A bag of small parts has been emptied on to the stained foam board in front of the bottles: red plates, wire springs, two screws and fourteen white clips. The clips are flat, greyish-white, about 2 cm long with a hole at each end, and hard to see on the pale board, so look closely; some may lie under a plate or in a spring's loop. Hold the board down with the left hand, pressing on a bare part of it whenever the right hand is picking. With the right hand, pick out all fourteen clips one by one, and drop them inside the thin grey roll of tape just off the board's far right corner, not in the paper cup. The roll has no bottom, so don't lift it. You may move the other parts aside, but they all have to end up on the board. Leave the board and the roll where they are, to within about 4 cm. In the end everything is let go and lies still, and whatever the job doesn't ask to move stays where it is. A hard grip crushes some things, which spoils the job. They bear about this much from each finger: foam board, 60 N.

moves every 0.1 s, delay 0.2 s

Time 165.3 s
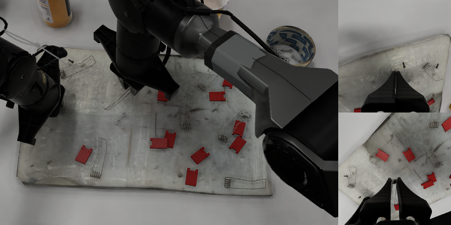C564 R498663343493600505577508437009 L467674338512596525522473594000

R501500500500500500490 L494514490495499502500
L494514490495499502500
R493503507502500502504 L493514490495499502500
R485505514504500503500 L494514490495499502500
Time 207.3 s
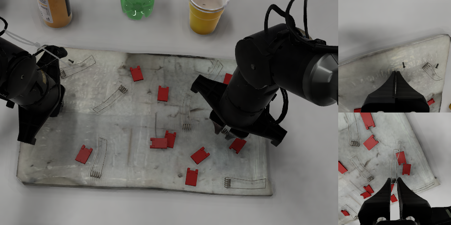C564 R534666326493600503583507445010 L467674338512596525522473594000

R500493502 L493513490495499502500
R500493502 L493513490495499502500
R500494502 L493513490495500502500
R500496501 L493513490495500502500
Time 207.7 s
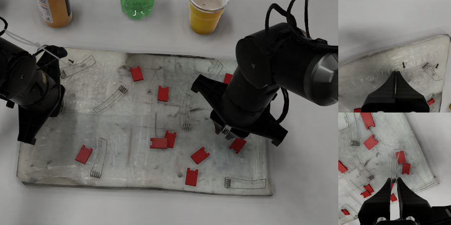C564 R534665326493600503583507445010 L467674338512596525522473594000

L494513490495499502500
L494513489495499502500
L493513489495499502500
L493513490495499502500
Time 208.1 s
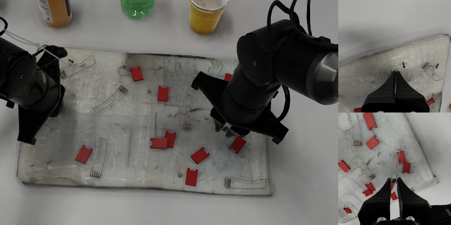C564 R534664326493600504583508445010 L467674338512596525522473594000

R492503503 L493513490495499502500
R484507506 L493513490495499502500
R482518506 L493513490495499502500
R484529505499500500490 L493513490495499502500
R491528502 L493513490495499502500
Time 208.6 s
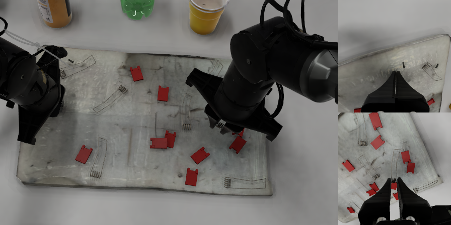C564 R531664328493600504583509445010 L467674338512596525522473594000

R494523503 L493513490495499502500
R497514502 L493513490495499502500
R498510500 L493513490495499502500
R499507498499501501504 L493514490495499502500
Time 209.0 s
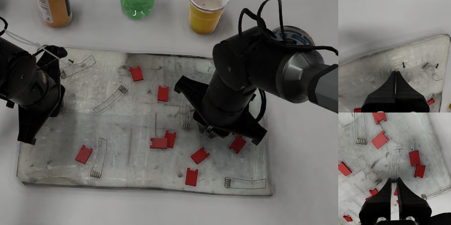C564 R528671329493600504583508445009 L467674338512596525522473594000

R500507497 L493514490495499502500
R500507497 L493513490495499502500
R500506497499500500490 L493513490495499502500
R499505498 L493514490495499502500
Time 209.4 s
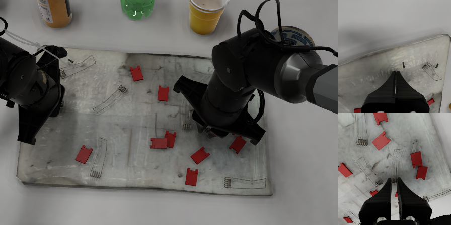C564 R528671329493600504583508445009 L467674338512596525522473594000

R500503499499500500504 L493514490495499502500
R500502499 L493513490495499502500
L493513490495499502500
R500500500500500500490 L493514490495499502500
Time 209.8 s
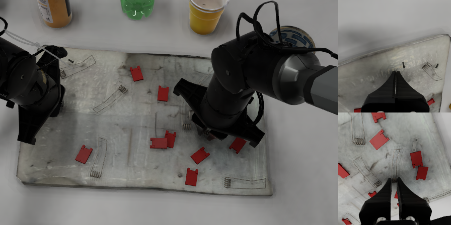C564 R528673328493600503583508444009 L467674338512596525522473594000

L493514490495499502500
R500500500500500500504 L493514490495499502500
R500500500500500500519 L493514490495499502500
R500500500500500500518 L493514490495499502500
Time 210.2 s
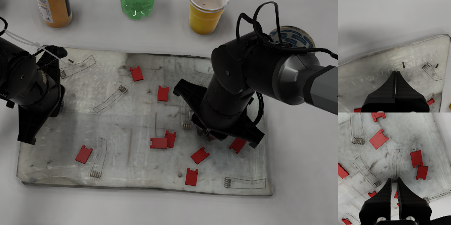C564 R528673328493600503583508444009 L467674338512596525522473594000

R500500500500500500510 L493514490495499502500
L493514490495499502500
L493514490495499502500
L493514490495499502500
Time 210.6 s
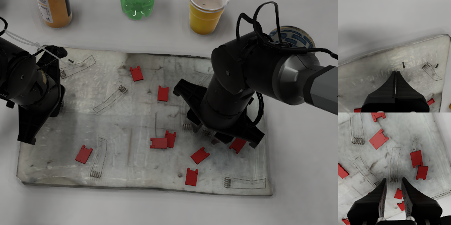C564 R528673328493600503583508444026 L467674338512596525522473594000

R500490500 L493514490495499502500
R500481500 L493514490495499502500
R518474510502505501492 L493514490495499502500
R535470521504510502492 L493514490495499502500
R549480529504512503500 L493514490495499502500
R554491531503511502500 L493514490495499502500
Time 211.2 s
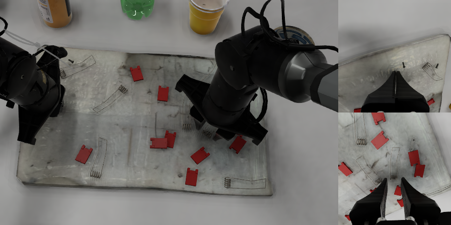C564 R530669330492600504581509442021 L467674338512596525522473594000

R537503521502506501500 L493514490495499502500
R519510511501503501500 L493514490495499502500
R506509504 L493514490495499502500
R502506501 L493514490495499502500
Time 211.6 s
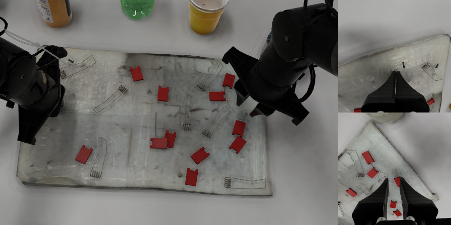C564 R544666338491599508574512434019 L467674338512596525522473594000

R502502501 L493514489495499502500
R502500502 L493514490495499502500
R502500502 L493514490495499502500
R502500501 L493514490495499502500
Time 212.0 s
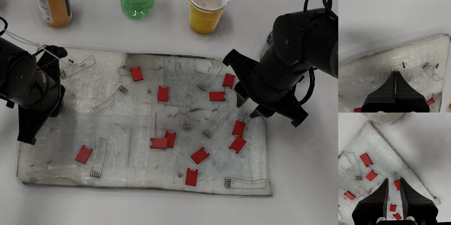C564 R545668338490599508574512434019 L467674338512596525522473594000

R502500501 L493515490495499502500
L493514490495499502500
L493515490495499502500
L493515490495499502500
L493515490495499502500
L493515490495499502500
R503501502500499499500 L493515490495499502500
R505503505500499498500 L493515490495499502500
R504504504 L493515490495499502500
R502504503 L493515490495499502500
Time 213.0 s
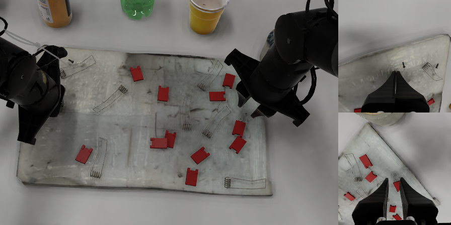C564 R545669339491599508574512434019 L467674338512596525522473594000

R499504502 L493515490495499502500
R497505502 L494515489495499502500
R497508501 L494515490495499502500
R498510500 L493515490495499502500
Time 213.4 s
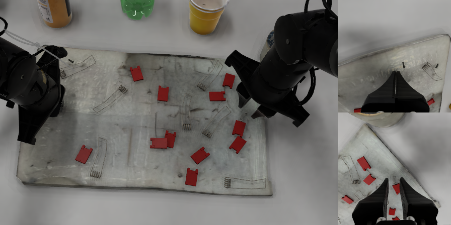C564 R546670339491599507574512433019 L467674338512596525522473594000

R499511499 L493515489495499502500
R499512499 L493515490495499502500
R499512499 L493515490495499502500
R498511499 L493515490495499502500
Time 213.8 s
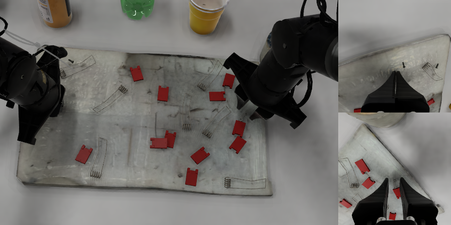C564 R546673340491599508573512433019 L467674338512596525522473594000

R498508499 L493515490495499502500
R498506499 L493515490495499502500
R499506499 L493515489495499502500
R498505499 L494515489495499502500
